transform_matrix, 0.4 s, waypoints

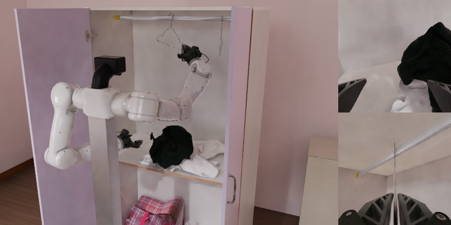R 690 -52 741, 51 68 53, 80 -60 -1, 6. L 478 156 202, 99 -11 -12, -13 -98 -17, 78. Camera -1102 -877 944, 85 44 -29, 46 -89 0
right matrix: -0.313 0.801 0.510 0.690 -0.429 -0.598 0.677 -0.052 0.847 -0.007 0.531 0.741; gripper: 0.006
left matrix: 0.096 -0.134 0.986 0.478 -0.184 -0.976 -0.115 0.156 0.978 -0.171 -0.118 0.202; gripper: 0.078

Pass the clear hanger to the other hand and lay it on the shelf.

right matrix: -0.272 0.828 0.490 0.637 -0.430 -0.560 0.708 -0.106 0.861 -0.018 0.508 0.729; gripper: 0.000
left matrix: -0.199 -0.292 0.935 0.472 -0.424 -0.835 -0.351 0.177 0.883 -0.467 0.042 0.311; gripper: 0.043
